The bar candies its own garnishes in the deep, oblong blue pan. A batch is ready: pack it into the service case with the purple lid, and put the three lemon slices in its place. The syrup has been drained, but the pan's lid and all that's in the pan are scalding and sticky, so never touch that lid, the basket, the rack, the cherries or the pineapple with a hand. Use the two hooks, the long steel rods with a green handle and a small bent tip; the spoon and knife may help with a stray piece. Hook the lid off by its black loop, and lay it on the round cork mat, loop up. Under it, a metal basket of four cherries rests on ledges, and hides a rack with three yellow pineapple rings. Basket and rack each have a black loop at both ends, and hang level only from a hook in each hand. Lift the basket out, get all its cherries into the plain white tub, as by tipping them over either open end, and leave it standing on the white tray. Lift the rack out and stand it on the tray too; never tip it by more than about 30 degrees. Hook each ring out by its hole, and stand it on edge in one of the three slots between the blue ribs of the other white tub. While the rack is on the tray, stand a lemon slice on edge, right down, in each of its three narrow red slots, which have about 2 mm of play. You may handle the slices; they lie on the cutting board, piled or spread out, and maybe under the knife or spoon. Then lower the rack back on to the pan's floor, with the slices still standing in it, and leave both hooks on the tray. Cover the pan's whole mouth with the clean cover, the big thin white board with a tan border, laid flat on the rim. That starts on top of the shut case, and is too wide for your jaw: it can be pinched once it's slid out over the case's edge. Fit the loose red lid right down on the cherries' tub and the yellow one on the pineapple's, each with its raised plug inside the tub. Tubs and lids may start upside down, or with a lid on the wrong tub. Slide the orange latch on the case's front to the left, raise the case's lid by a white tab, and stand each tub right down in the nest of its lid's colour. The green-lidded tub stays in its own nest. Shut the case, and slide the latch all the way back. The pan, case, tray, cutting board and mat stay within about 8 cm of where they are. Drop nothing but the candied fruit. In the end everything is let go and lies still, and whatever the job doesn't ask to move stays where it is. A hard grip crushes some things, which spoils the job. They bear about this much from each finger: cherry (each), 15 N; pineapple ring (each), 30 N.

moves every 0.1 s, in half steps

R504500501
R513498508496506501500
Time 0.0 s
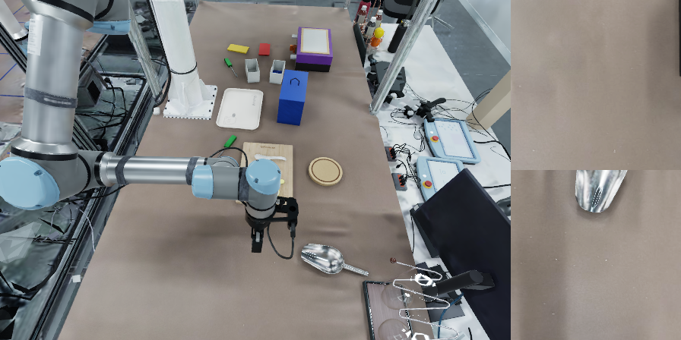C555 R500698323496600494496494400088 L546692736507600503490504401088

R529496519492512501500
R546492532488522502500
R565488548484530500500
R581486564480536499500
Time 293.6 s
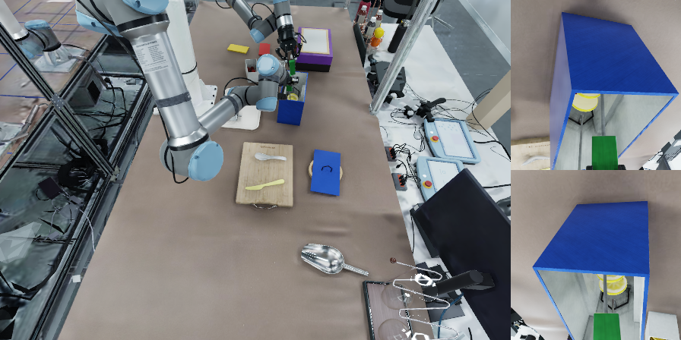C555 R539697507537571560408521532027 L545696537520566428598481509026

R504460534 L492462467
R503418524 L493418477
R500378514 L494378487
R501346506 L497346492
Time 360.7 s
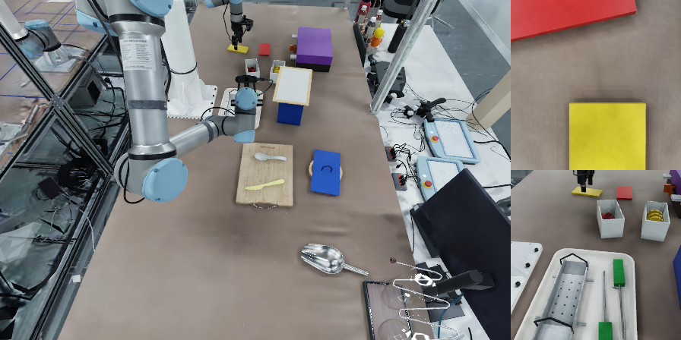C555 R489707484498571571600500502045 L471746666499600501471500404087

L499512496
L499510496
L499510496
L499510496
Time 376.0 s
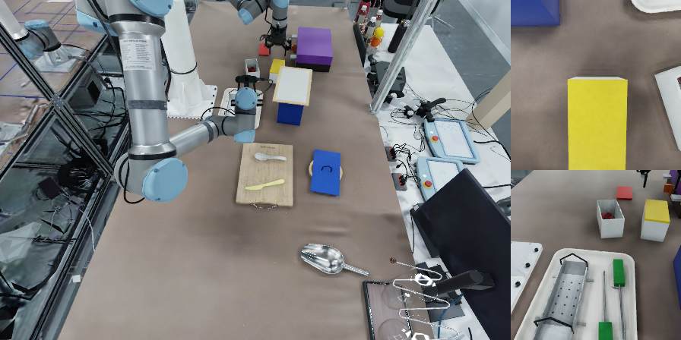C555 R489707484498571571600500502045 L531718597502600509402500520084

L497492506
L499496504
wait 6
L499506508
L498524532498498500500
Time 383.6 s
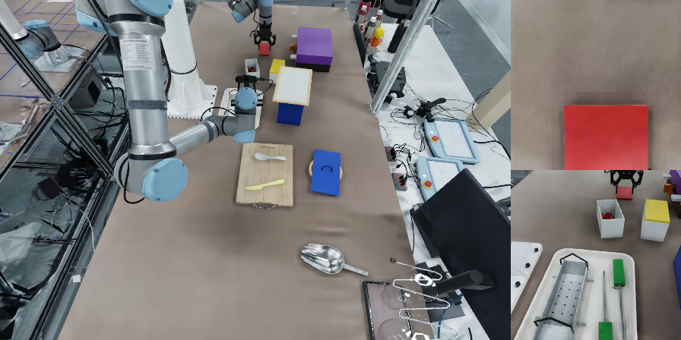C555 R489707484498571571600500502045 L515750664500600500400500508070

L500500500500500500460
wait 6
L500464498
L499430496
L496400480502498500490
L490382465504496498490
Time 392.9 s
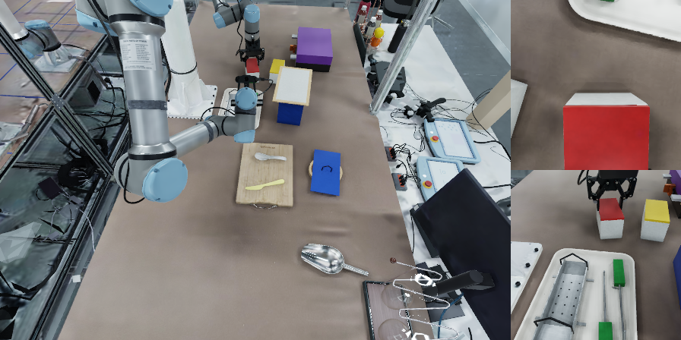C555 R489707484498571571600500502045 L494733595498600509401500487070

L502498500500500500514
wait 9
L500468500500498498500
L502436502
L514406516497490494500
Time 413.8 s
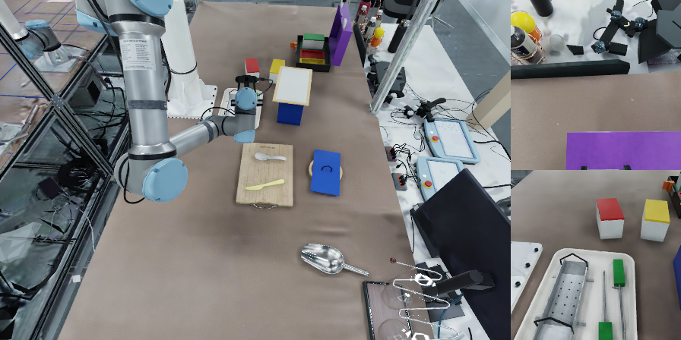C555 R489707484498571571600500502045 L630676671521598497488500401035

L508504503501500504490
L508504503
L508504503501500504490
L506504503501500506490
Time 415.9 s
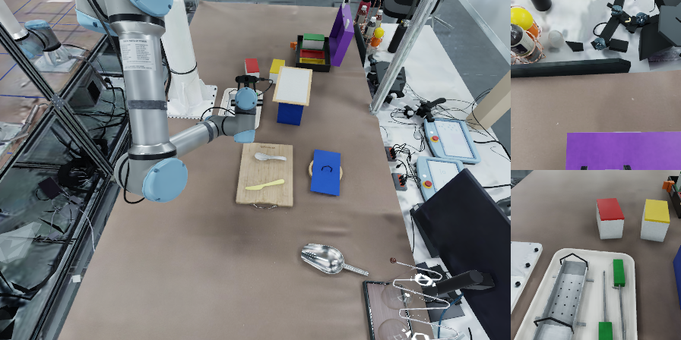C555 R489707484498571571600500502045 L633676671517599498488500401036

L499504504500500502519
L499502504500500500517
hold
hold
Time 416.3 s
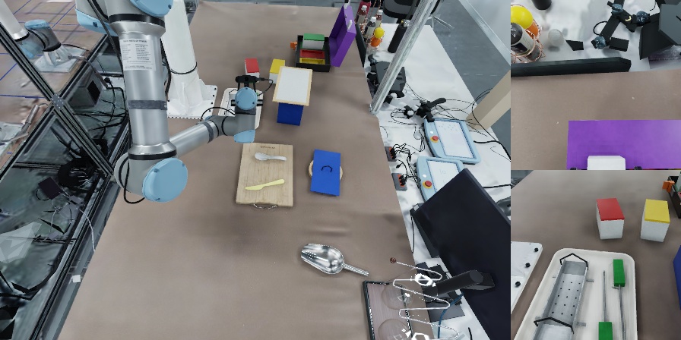C555 R489707484498571571600500502045 L632677671516599498488500401054

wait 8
L494458501
L486418502
L486420502
L488436500
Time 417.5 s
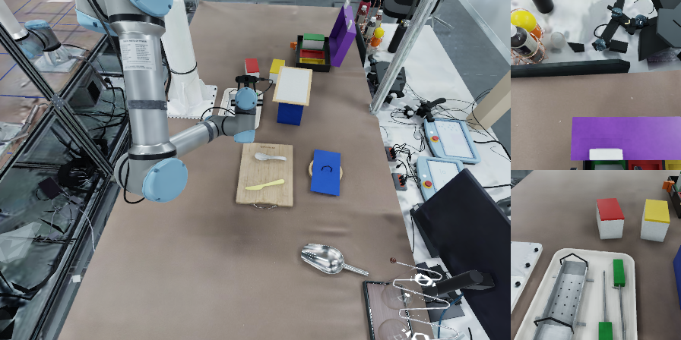C555 R489707484498571571600500502045 L632670672517599498488500401054

L492462499
L496480499
L498492500
hold
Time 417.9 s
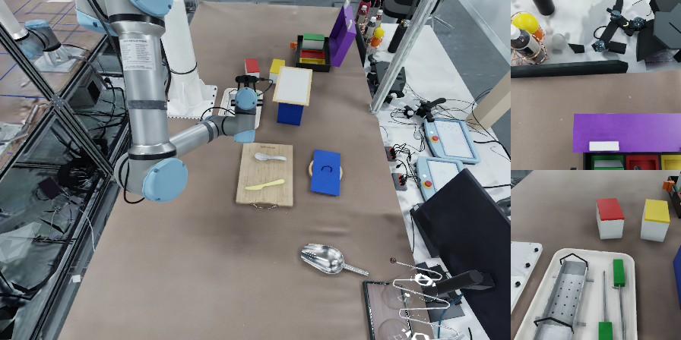C555 R489707484498571571600500502045 L631666671516599498488500401054

L502506500
L502508500
L502508500
L502508500
L502508500
L502508500
L502508500
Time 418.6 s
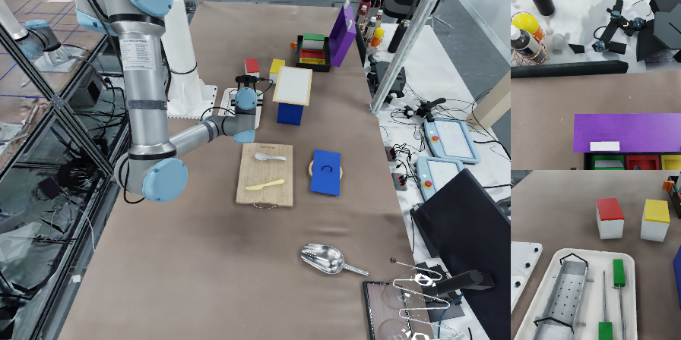C555 R489707484498571571600500502045 L631666672517599497488500401054

L500506498
L500504498
L499502496
hold
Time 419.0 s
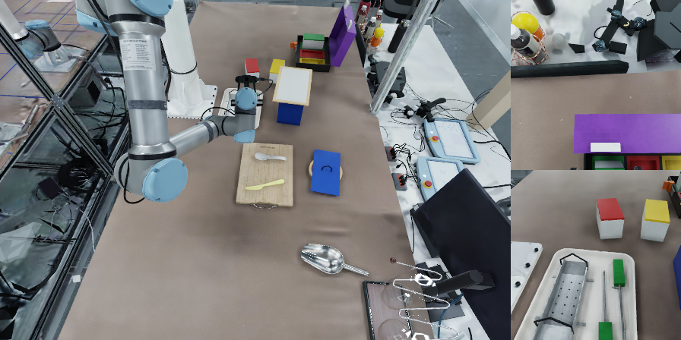C555 R489707484498571571600500502045 L631667672516599498488500401054

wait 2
L492512487502504502500
L472544455506512503500
L436590407511528507500
L387644353515546508500
L397628372513540508500
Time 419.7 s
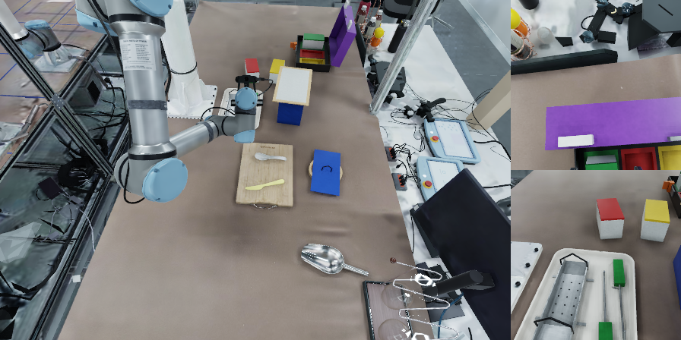C555 R489707484498571571600500502045 L625676662514599500478503402054

L350660335515554510500
L382620376511542509500
L324650339513556510500
L359614377509544507500
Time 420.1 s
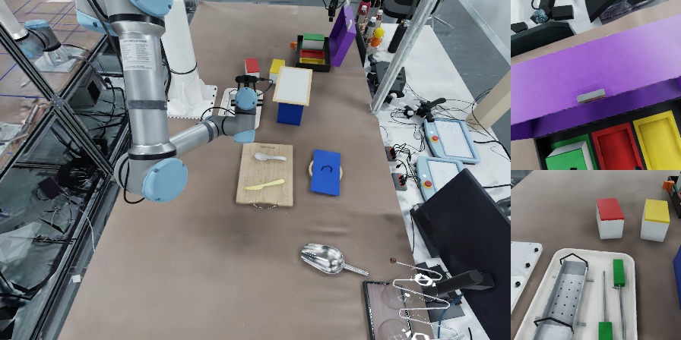C555 R489707484498571571600500502045 L611691646511599503461507408054

L292642339511562511500
L333606378509548507500
L265626346509566509500
L312592385507550507500
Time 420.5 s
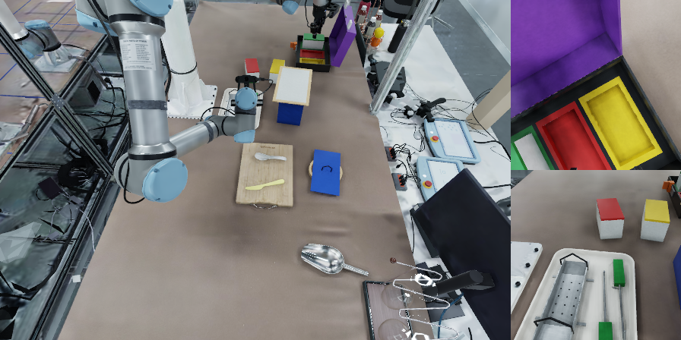C555 R489707484498571571600500502045 L586708627508600505439509421054

L245602361507566509500
L299572396505550507500
L235572382503566510500
L295550413501550508500
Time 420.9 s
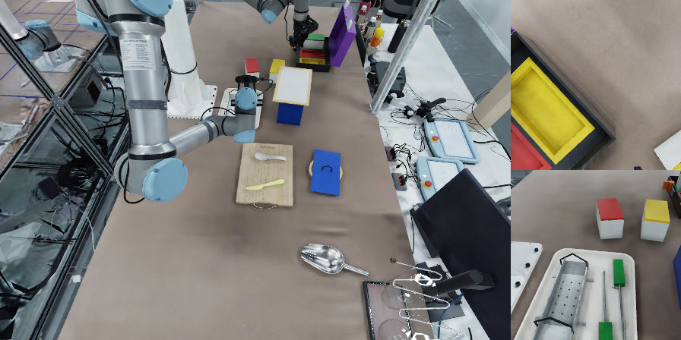C555 R489707484498571571600500502045 L559719612506600506421508439054

L240544404499562510500
L302528430499548508500
L259516428497558508500
L239502430497562508500
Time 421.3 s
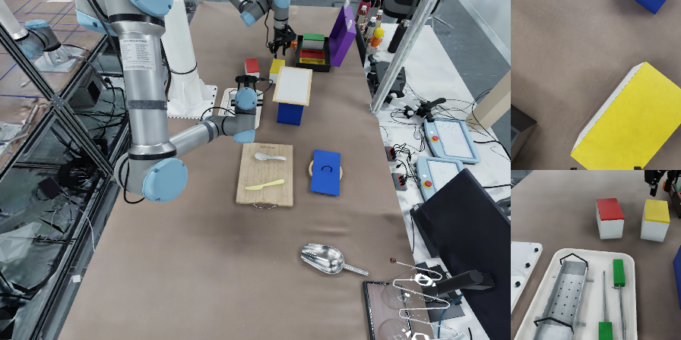C555 R489707484498571571600500502045 L531723602503600504409505458054

L288496448497550506500
L287484454495550507500
L314478465495544507500
L350478475495536505500
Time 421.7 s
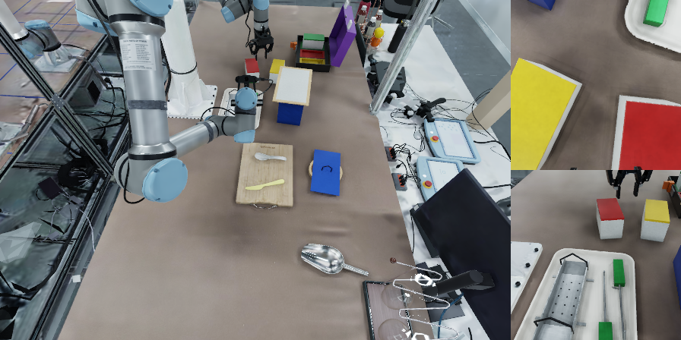C555 R489707484498571571600500502045 L505722596501600502402501479054

L395482485497524504500
L436486492498514502500
L467492496498508502500
L484494500
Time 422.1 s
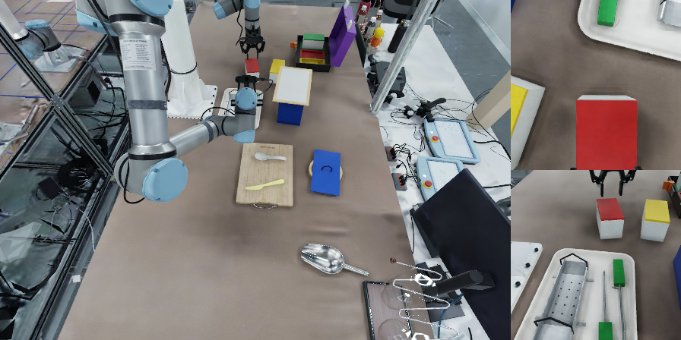C555 R489707484498571571600500502045 L495721594500600501401500486054

L494496501
L496498501
L498498500
hold
hold
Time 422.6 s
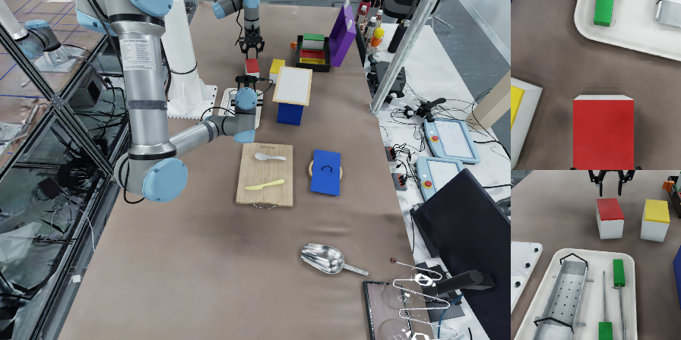C555 R489707484498571571600500502045 L494721594499600501401499487054

L500510500500500500534
L500522500500500500534
L500534500500500500534
L500532502502500500534
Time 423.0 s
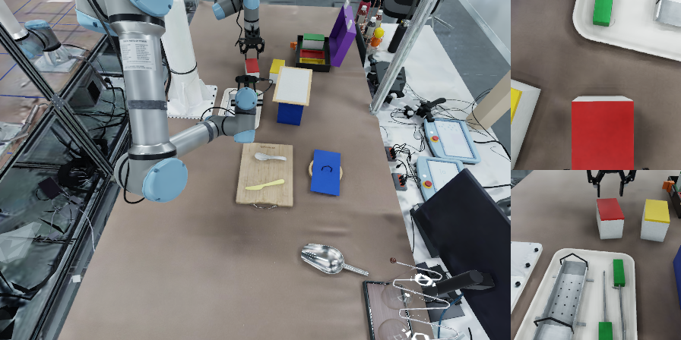C555 R489707484498571571600500502045 L494722594499600500401499487074

L500536502502500500521
L500536502500500500506
L502538502
L502538502
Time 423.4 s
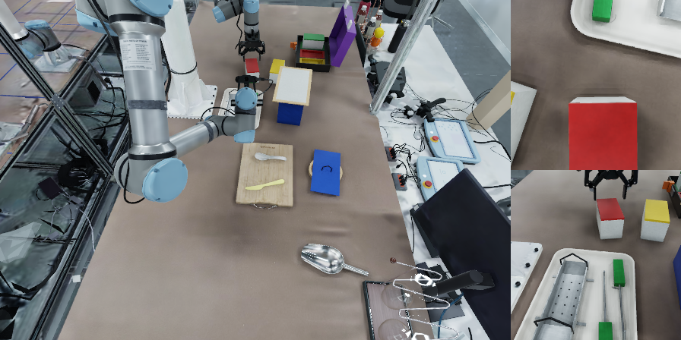C555 R489707484498571571600500502045 L494726594499600501401499488087

L502536502
L500534502
L500532502
L500530502
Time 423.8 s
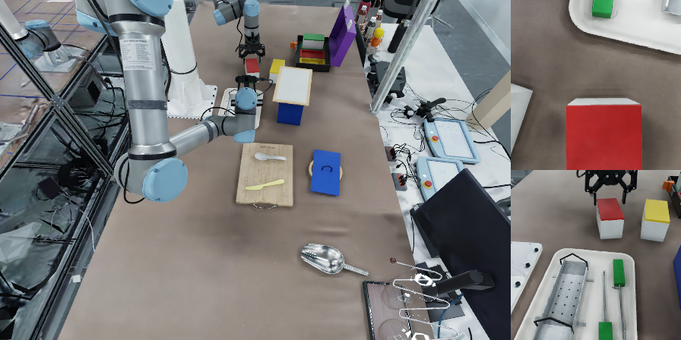C555 R489707484498571571600500502045 L494730594499600500401499488087

L500526502
L500524502
L500520502
L502518502
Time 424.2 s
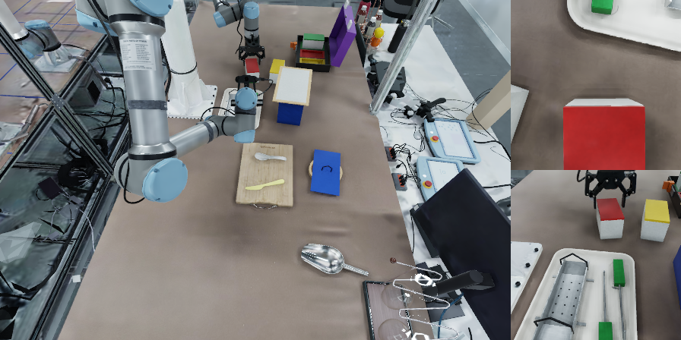C555 R489707484498571571600500502045 L494733594499600500401499488087

L502518502
L502516502
L502516502
L502514500
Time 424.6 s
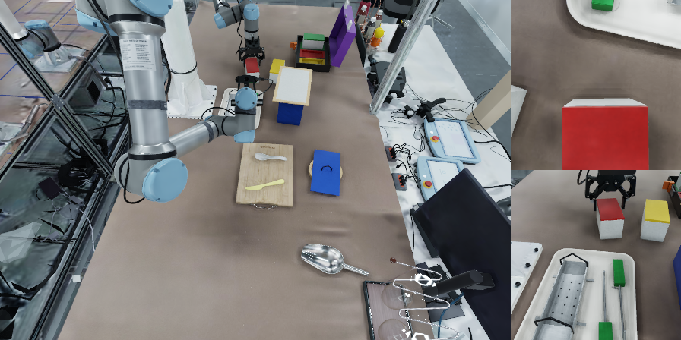C555 R489707484498571571600500502045 L494735594499600500401499488087

L500512500
L500512500
L500510500
L502510502
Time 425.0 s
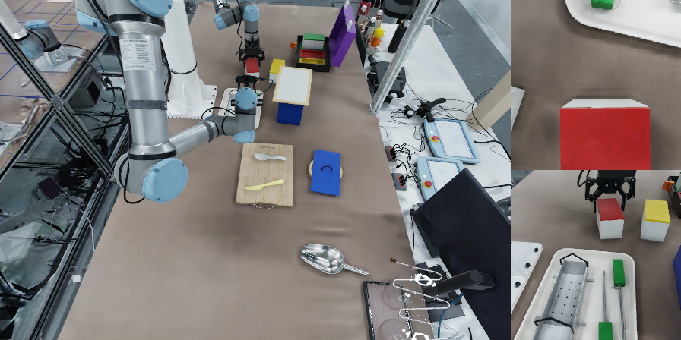C555 R489707484498571571600500502045 L494736594499600500401499488087

L502510502
L502510502
L502510500
L502510500
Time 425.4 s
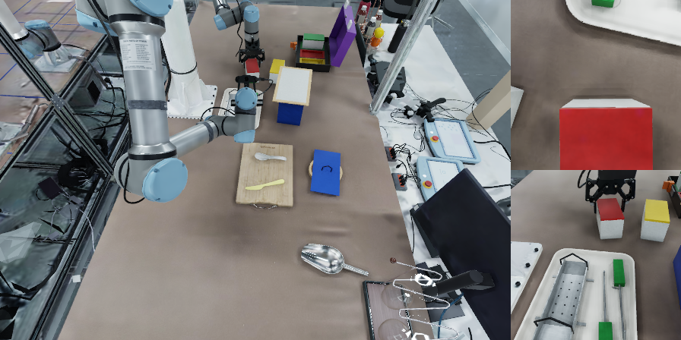C555 R489707484498571571600500502045 L494737594499600500401499488087

L500510500
L500510500
L500510500
L502508500
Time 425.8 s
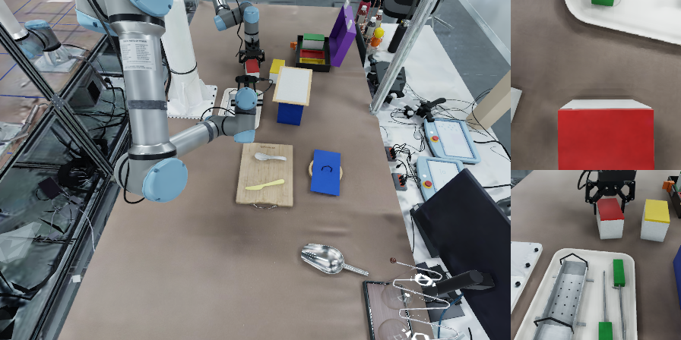C555 R489707484498571571600500502045 L494738594499600500401499488087

L502506500
L502504502
hold
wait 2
L500502502502500500460
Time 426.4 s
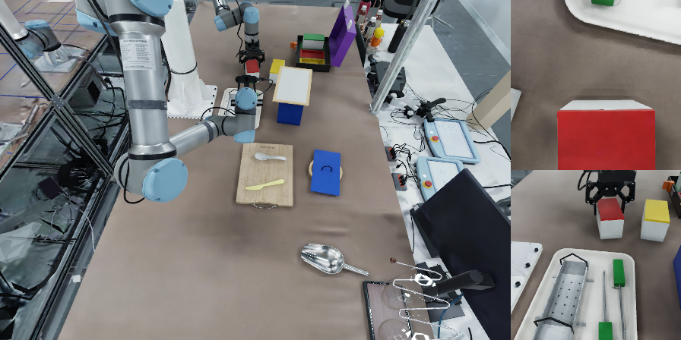C555 R489707484498571571600500502045 L494738594499600500401499488087

L500502502502500500460
L500502502502500500460
hold
L500500500500500500460
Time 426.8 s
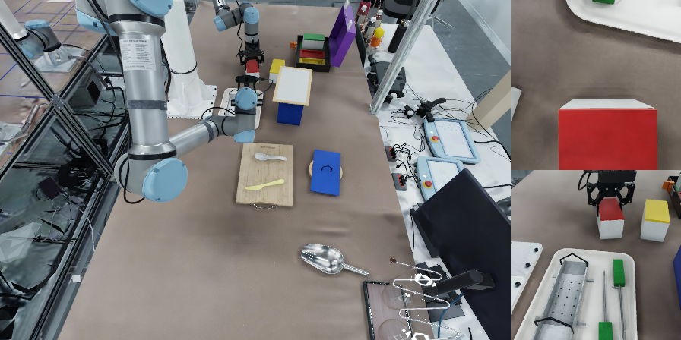C555 R489707484498571571600500502045 L494739594499600501401499487071

L500500500500500500460
L500500500500500500460
L500500500500500500460
hold
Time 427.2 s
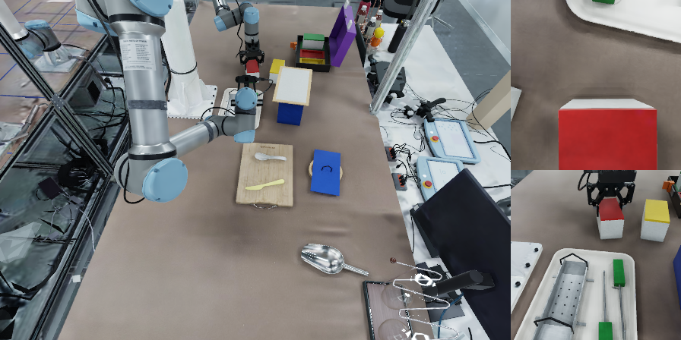C555 R489707484498571571600500502045 L494739594499600501401499487071

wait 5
L500456500
L502412500
L515378506500494498490
L528358513500490498490
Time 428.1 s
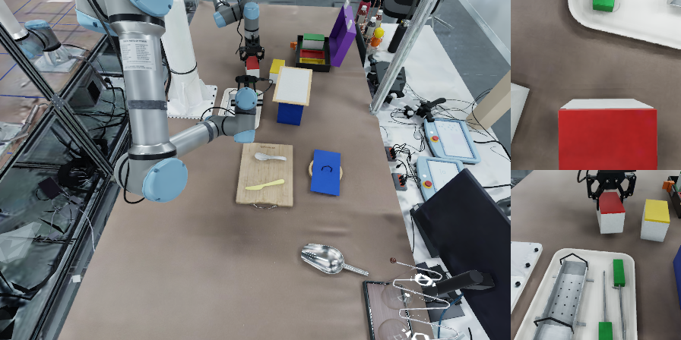C555 R489707484498571571600500502045 L495731594499600501401500487071

L550352526502482498490
L567350536502476498490
L580348542502470498490
L589348547502466498490
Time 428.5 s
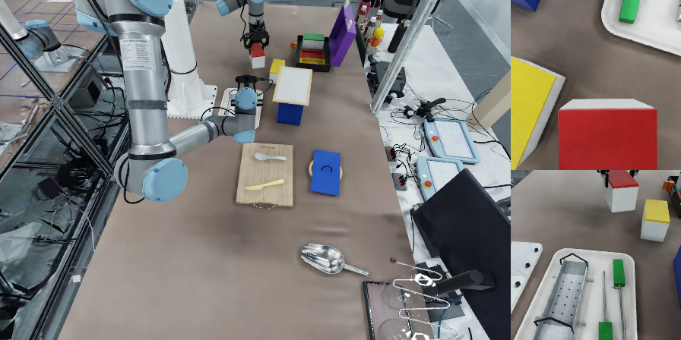C555 R489707484498571571600500502045 L502714598500600503402501478071

L569384536502474498490
L548420526500482498490
L528452515500490500490
L515474506
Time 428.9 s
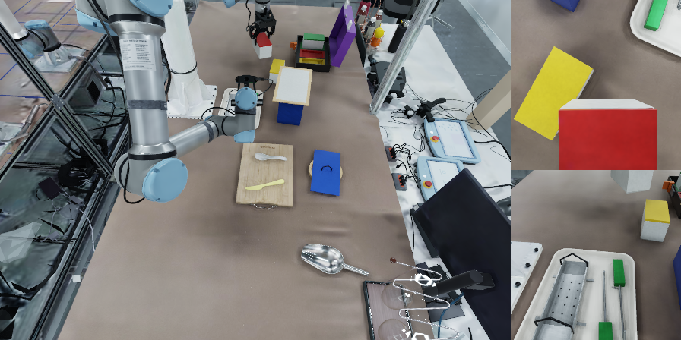C555 R489707484498571571600500502045 L509703602500600503405501469071

L508486501
L504490499
L502494498
L502494500
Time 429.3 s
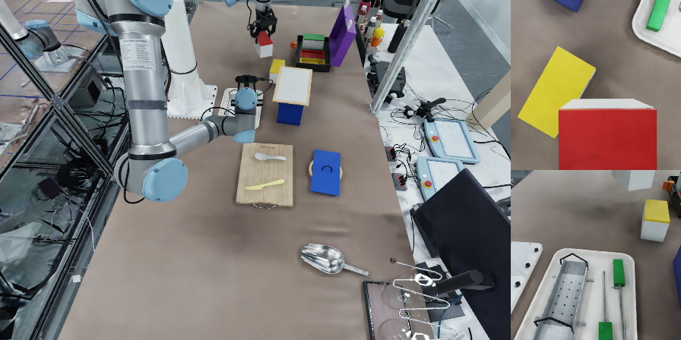C555 R489707484498571571600500502045 L509702602500600504405501469071

L500496498
hold
hold
hold
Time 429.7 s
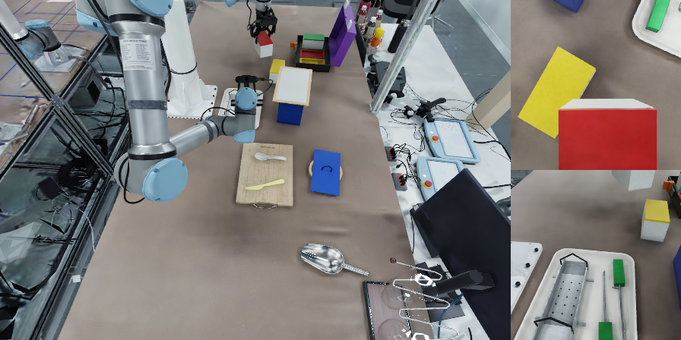C555 R489707484498571571600500502045 L509702602500600503405501469071

hold
hold
hold
hold
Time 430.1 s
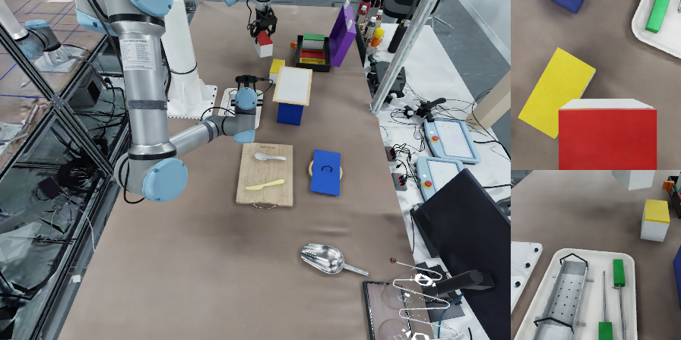C555 R489707484498571571600500502045 L509701602500600503405501469071

hold
hold
hold
hold
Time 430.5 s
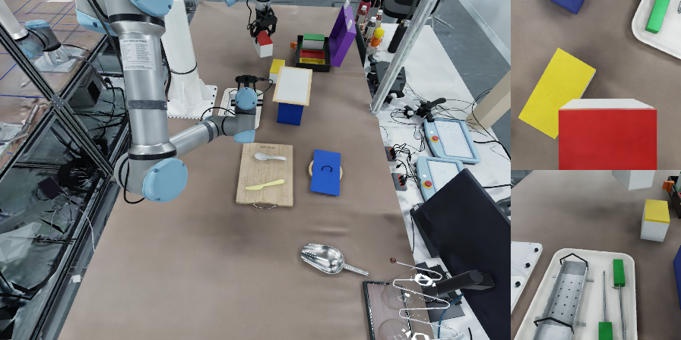C555 R489707484498571571600500502045 L509701602500600503405501469071

hold
L508504503500496500490
L533516506500488498490
L570532515502474498490
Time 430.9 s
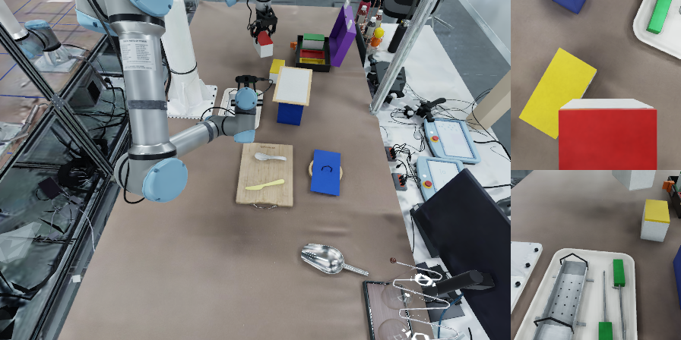C555 R489707484498571571600500502045 L510702602500600503406501467071

L618548527502456498490
L665560542502440498490
L705568561501424496490
L740568585499412496490
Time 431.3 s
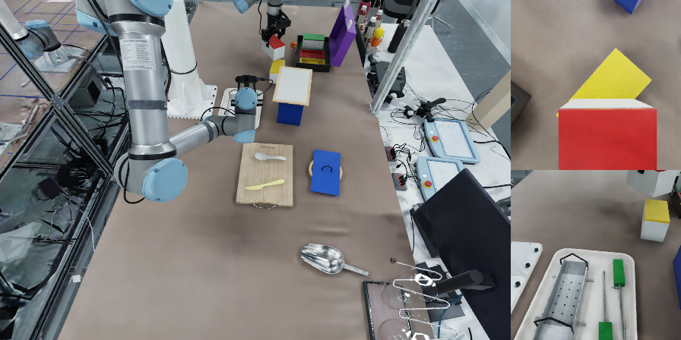C555 R489707484498571571600500502045 L528709606501600504415503447071

L693550572499430496490
L707544593498424496490
L716534612496420497490
L733528636495412495490
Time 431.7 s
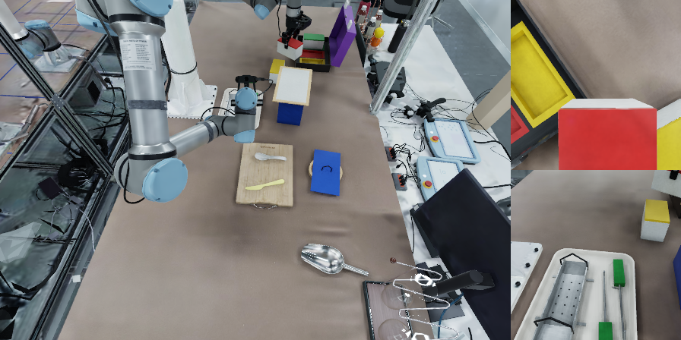C555 R489707484498571571600500502045 L553715617501600503437503422071

L686518614496430497490
L683508626496428497490
L670498630494432497490
L662492635494432497490
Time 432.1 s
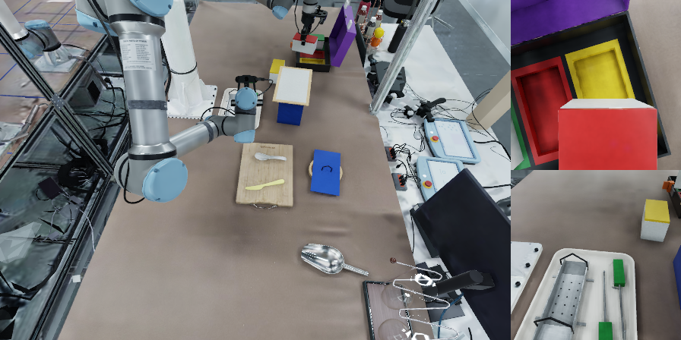C555 R489707484498571571600500502045 L576717632502600502464502407071

L643488627494438497490
L610488601494452497490
L573490569496468499490
L543492541498482498490
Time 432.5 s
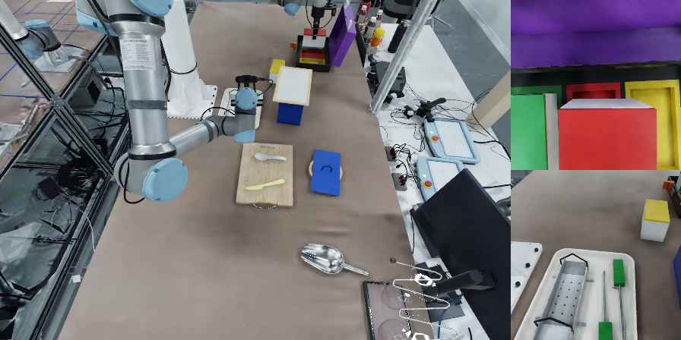C555 R489707484498571571600500502045 L590716645503600500485500401071

L523494521498490500490
L513496510
L507496505
L504498503
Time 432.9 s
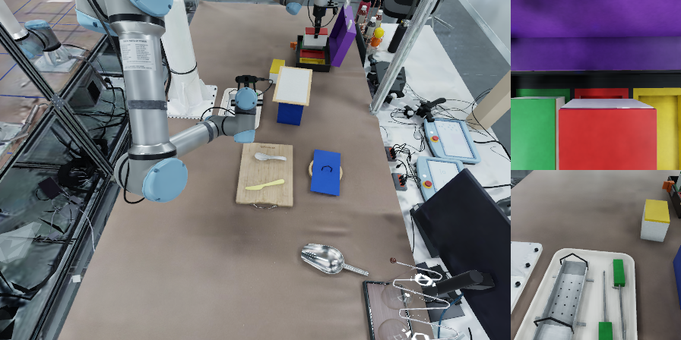C555 R489707484498571571600500502045 L592715647503600500488500401071

L504498501
L504498501
L504498501
L502498502
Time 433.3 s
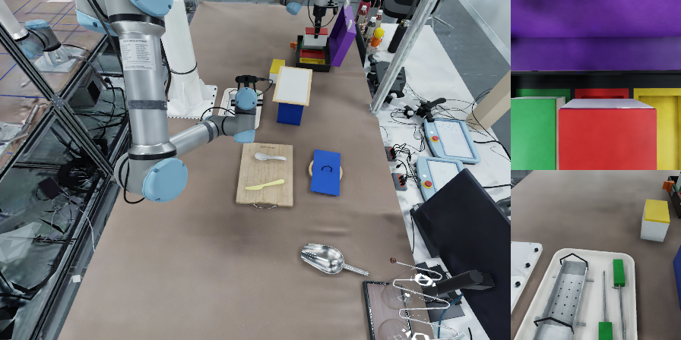C555 R489707484498571571600500502045 L592715647503600500488500401071

L502498502
hold
hold
hold
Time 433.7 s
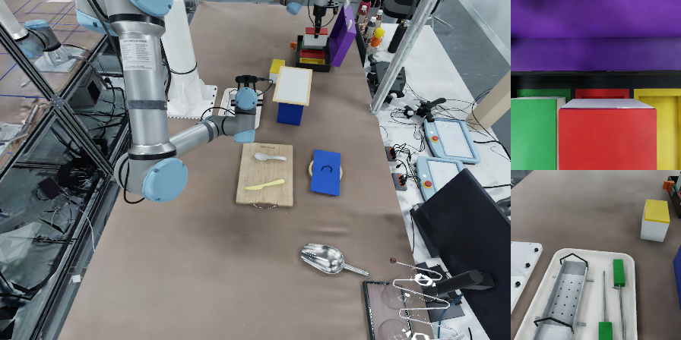C555 R489707484498571571600500502045 L592715647503600499488500401071

hold
hold
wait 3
L500508498504500498490
L499516496506500497490
